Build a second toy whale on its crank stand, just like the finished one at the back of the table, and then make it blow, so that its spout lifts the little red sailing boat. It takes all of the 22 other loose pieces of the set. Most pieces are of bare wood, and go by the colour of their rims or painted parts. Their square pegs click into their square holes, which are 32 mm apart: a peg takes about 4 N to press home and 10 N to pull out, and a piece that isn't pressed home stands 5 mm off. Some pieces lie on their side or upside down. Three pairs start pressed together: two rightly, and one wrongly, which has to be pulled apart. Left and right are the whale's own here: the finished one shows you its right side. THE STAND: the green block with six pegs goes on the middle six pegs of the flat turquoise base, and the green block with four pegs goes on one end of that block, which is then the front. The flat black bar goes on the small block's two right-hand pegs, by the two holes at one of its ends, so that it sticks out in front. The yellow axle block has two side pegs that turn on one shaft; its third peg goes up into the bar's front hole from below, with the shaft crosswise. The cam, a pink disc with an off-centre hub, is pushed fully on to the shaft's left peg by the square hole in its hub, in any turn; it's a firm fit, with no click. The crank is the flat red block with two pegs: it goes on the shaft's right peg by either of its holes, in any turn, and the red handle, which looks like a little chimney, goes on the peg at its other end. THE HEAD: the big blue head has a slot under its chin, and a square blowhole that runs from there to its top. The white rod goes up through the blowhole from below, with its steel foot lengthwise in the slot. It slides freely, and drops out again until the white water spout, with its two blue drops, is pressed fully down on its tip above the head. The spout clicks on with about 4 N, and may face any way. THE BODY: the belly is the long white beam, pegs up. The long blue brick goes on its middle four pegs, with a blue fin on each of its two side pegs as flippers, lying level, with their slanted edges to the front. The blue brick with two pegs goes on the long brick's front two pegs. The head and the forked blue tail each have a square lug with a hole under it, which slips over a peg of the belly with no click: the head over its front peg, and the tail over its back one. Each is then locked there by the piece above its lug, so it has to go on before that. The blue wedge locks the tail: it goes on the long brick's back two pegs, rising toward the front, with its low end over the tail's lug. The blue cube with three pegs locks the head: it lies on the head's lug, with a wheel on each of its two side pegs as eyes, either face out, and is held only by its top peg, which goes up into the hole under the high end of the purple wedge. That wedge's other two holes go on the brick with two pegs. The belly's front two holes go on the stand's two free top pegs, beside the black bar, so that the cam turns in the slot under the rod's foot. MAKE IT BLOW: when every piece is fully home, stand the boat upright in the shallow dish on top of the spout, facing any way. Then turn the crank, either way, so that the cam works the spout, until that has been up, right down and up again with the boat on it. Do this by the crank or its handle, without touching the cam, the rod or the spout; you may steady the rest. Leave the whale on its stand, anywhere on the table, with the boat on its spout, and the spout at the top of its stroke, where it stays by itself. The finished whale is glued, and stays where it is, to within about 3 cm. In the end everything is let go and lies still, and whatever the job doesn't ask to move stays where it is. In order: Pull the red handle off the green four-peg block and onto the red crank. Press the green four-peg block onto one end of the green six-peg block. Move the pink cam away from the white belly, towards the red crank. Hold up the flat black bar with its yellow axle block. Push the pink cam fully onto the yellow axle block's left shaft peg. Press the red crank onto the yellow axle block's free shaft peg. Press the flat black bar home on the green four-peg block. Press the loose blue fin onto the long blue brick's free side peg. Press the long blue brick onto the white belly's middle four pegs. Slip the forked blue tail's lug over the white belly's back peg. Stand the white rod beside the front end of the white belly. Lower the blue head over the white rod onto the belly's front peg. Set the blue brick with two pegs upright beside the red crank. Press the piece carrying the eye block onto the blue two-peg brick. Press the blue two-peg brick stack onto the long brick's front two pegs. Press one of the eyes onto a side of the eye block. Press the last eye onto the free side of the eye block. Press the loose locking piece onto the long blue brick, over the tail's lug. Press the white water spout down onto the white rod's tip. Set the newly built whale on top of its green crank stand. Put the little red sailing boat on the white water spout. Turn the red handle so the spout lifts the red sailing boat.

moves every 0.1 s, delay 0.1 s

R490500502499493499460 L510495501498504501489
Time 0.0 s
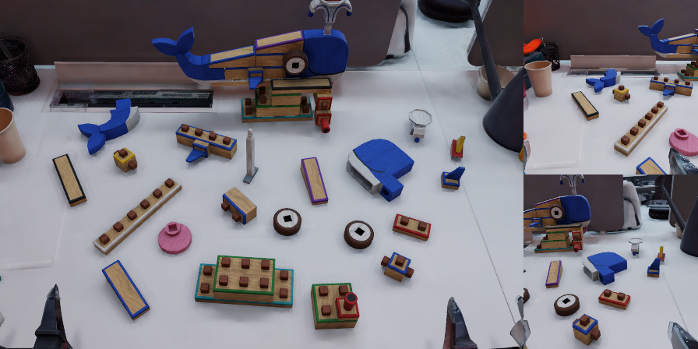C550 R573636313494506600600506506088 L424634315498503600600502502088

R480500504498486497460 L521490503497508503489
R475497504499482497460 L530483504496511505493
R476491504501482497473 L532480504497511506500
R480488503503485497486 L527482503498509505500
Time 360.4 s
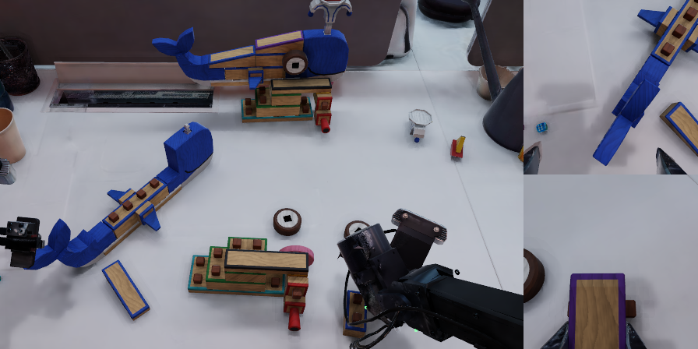C550 R557666341536570562586501449031 L414638336505582557600500492072

R499518486491497501490
R499518486491497501490
R498518486490497501490
R499507494495499501490
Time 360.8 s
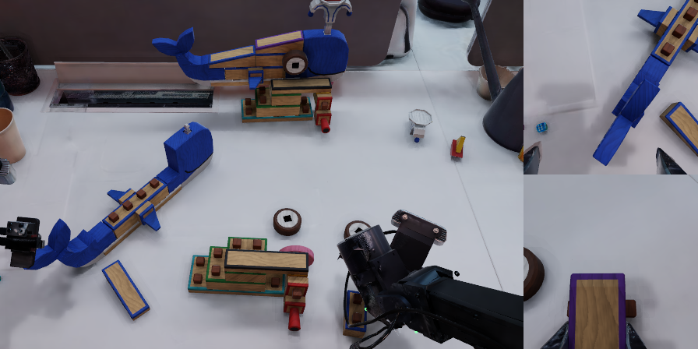C550 R557666341536570562586501449031 L414638336505582557600500492072

R500497501500500500490
hold
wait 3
R500489499
R499478499
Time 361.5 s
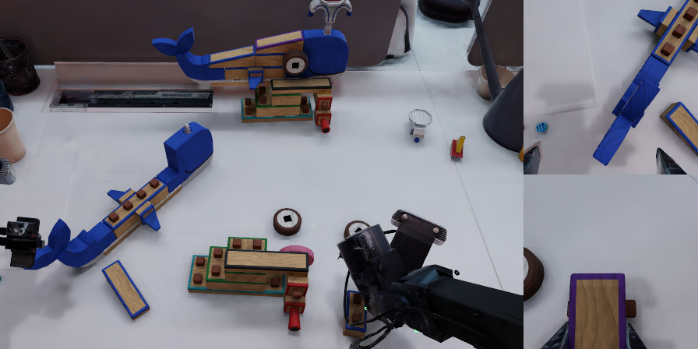C550 R557666340536571561586500449031 L414638336505582557600500492072

R489472495501493500490
R479472490502486500490
R470484485501482500490
R471494484500483499490
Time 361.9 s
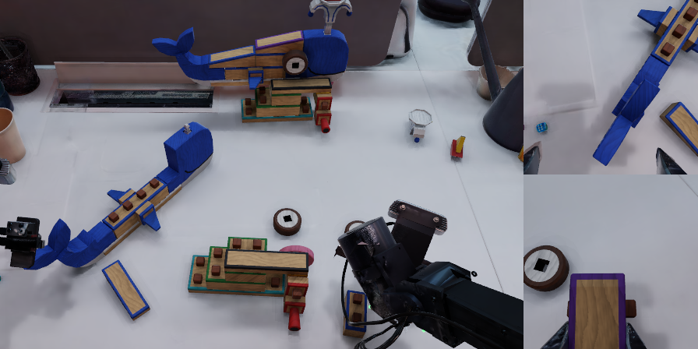C550 R551656338527570567592502461031 L414638336505582557600500492072

R476499488500487499490
R480500492501489500490
R483502494501490501490
R485503494501491501490
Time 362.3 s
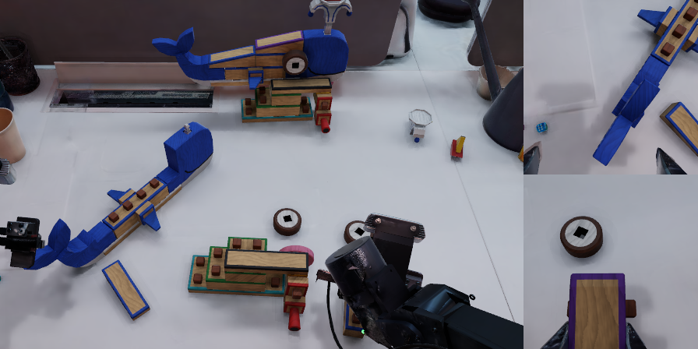C550 R544657333517571569597500476031 L414638336505582557600500492072

R487502496502493501490
R490500498502495501490
R494501500502497501490
R496503501
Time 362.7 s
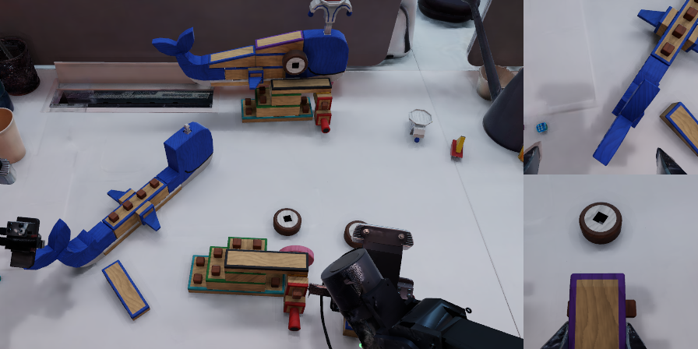C550 R541659331513570570598500482031 L414638336505582557600500492072

R497506501
R496507501
R496507501
R497503501
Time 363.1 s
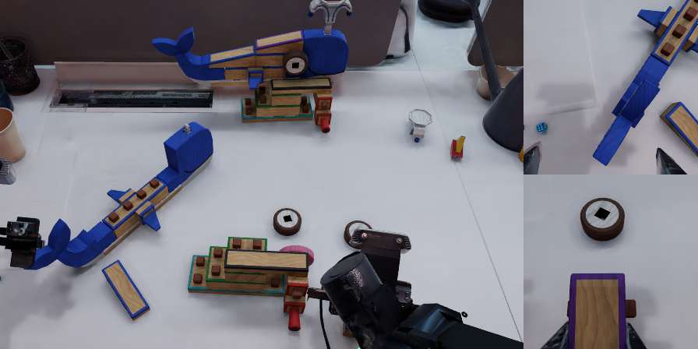C550 R541661331512570570599500483031 L414638336505582557600500492072

R498501501
R498499501
R498499501
R498499501
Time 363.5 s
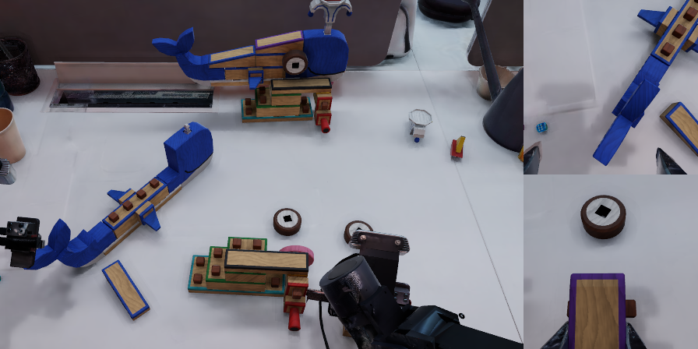C550 R540662331512570571599500483031 L414638336505582557600500492072

R498499501
R498499501
hold
hold
hold
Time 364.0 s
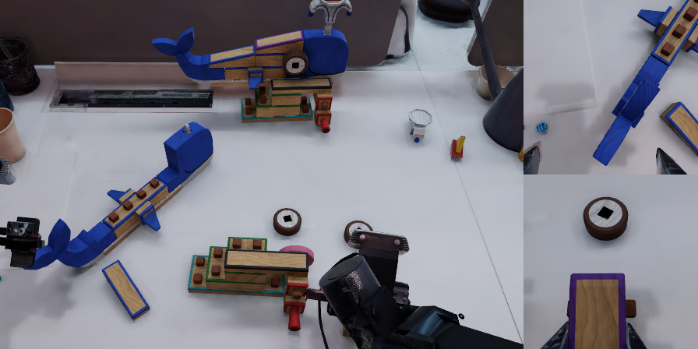C550 R540661331511569571599501483031 L414638336505582557600500492072

R500502499
R500504499
R500504499
R500503500
R500502500
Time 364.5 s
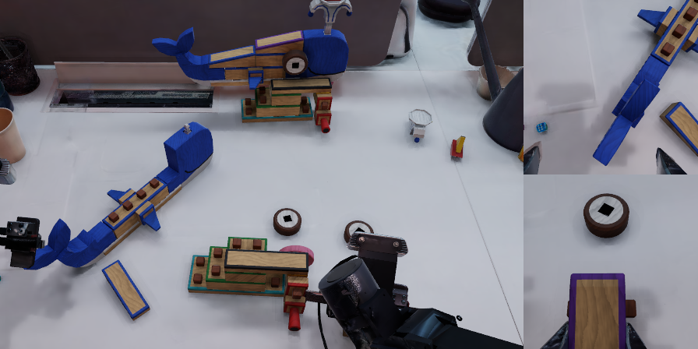C550 R540663331511570571599501483031 L414638336505582557600500492072

R501502500
R501503500
R501503500
R501504500
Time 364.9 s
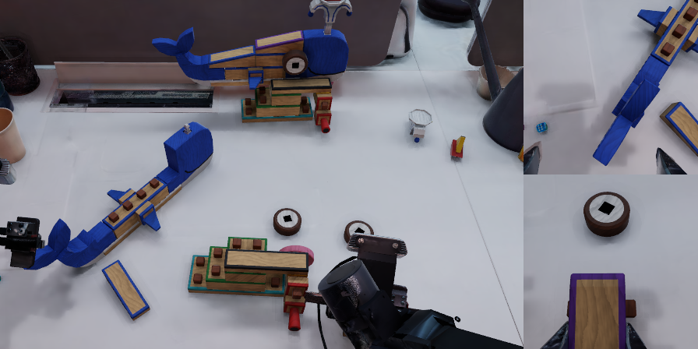C550 R540663331511569571599501483031 L414638336505582557600500492072

R500503501
R501504501
R501503501
R501502501
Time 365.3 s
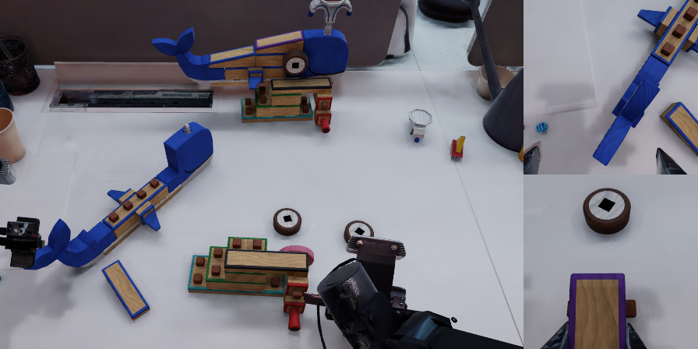C550 R540665331511569571599501483031 L414638336505582557600500492072

hold
hold
hold
R503512494495499498490
R504523488491498496490
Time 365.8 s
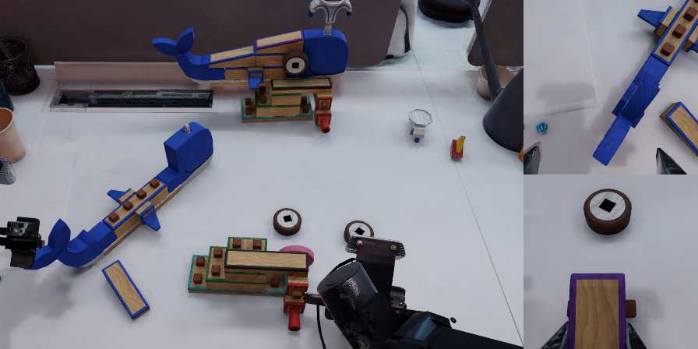C550 R540665331511569571599501483031 L414638336505582557600500492072

R506530483488497496490
R508534477485496495490
R508531478485496495490
R507529478485496496490
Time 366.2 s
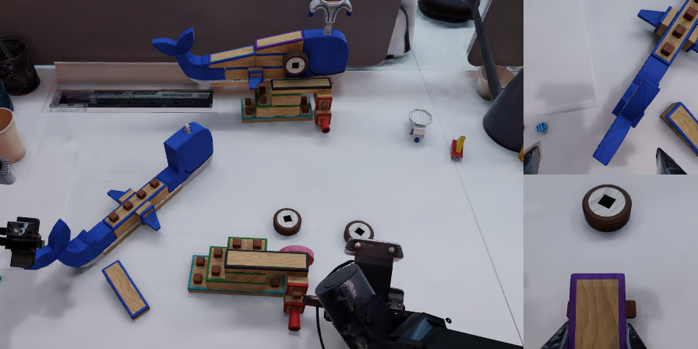C550 R540666331512569571599500483031 L414638336505582557600500492072

R506528479485496496490
R503512491493498499490
R499495503501500502490
R500498501
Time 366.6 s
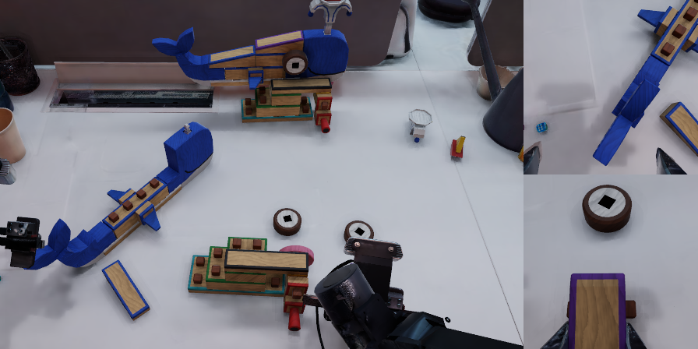C550 R540666332512569571599500483031 L414638336505582557600500492072

hold
hold
hold
R500500499499500500514
R500500499499500500509
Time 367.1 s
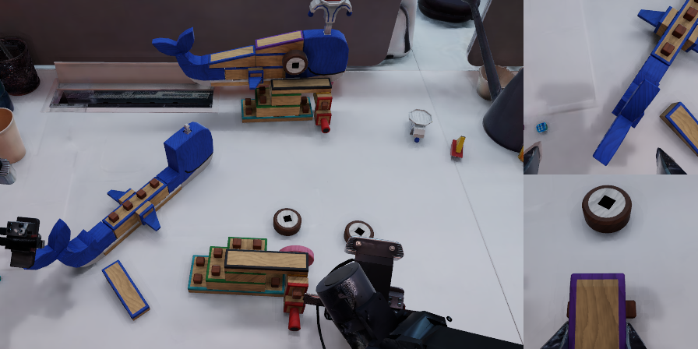C550 R540666332511570571599501484033 L414638336505582557600500492072

R500500500499500500506
hold
R499498501
hold
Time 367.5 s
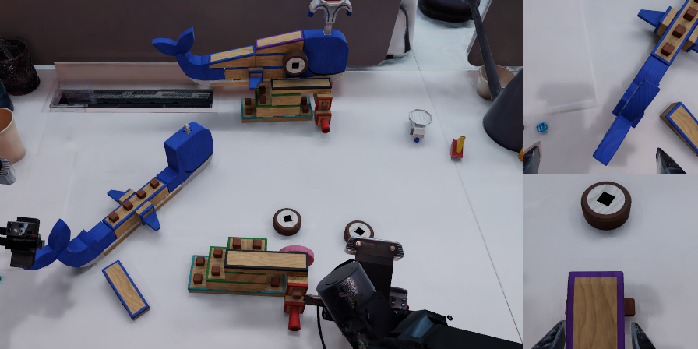C550 R540666332511571570599500484040 L414638336505582557600500492072

R499491493 L511501498499500499474
R499483485501500500500 L523503497498501499474
R510477486498499499500 L533505495496500498484
R522477491494499497500 L535505493496499498500
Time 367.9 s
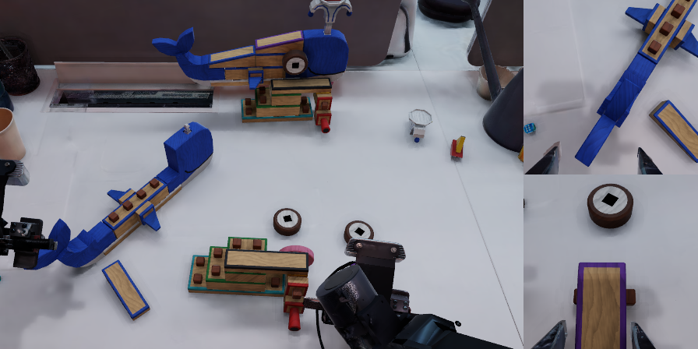C550 R540661328510571570599501485040 L421639336507583555599499490047

R526479494492498496500 L533505493496498498500
R528484497491495497500 L533505493496498499500
R531486501491493498500 L534505493496498499500
R533486504492493498500 L535506493496498499500
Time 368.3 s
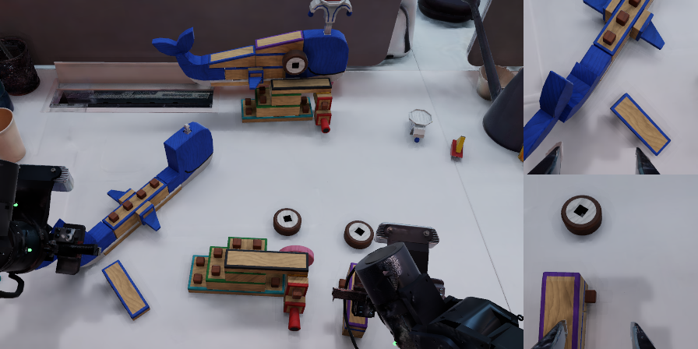C550 R552653328510577563599498487040 L436641333509585551599496489046

R519491503494494498500 L521503496498498499500
R519492503495493499500 L522502497498498500500
R525489504495493500500 L528503496498498500500
R532485507496493500500 L536505494497499500500
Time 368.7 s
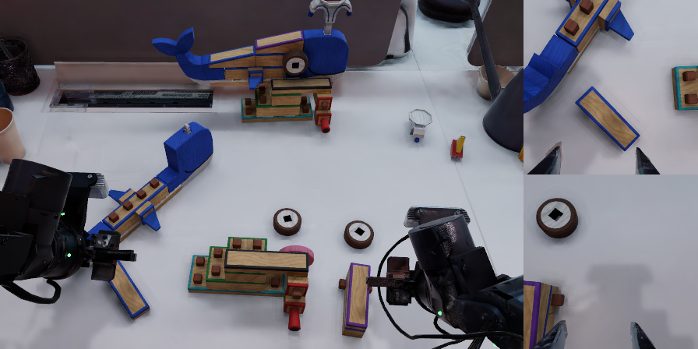C550 R562649330507581558600496492040 L447643332510587548599495488046

R519490505497494500500 L521502497
R517491503497493501500 L521502498
R521489504498492502500 L527503497499498501500
R528486507499493501500 L536504495498499500500
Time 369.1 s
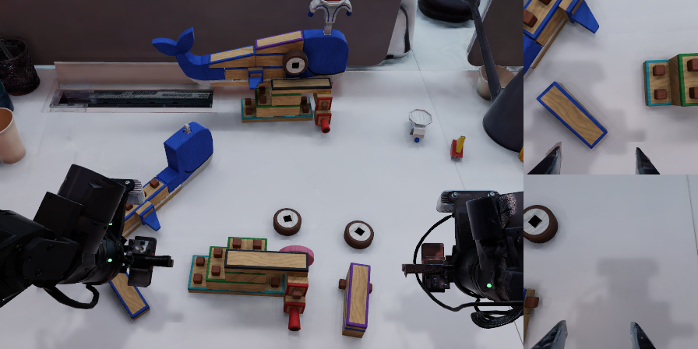C550 R571644332503583556600498498040 L458644330510588546599495488046

R517491505499494501500 L522501497
R512494504499494501500 L521502497499498501500
R513495503499494501500 L527502496
R517492504500495501500 L536504494499499502500
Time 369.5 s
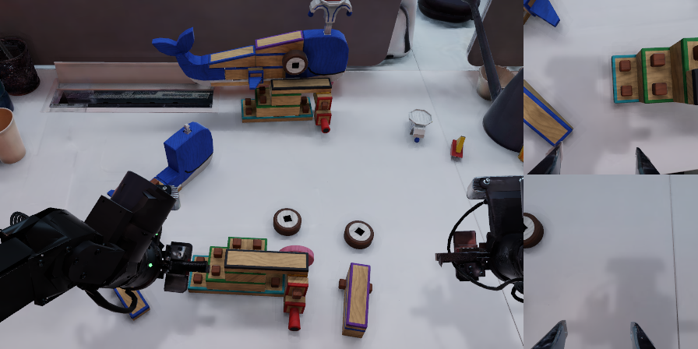C550 R579640334499583556600499503040 L469646328510589544599495488046

R510494503501496501500 L522502497
R506496503501496501500 L521502498
R506496503500496501500 L526502497500498502500
R509495504501496501500 L535504495
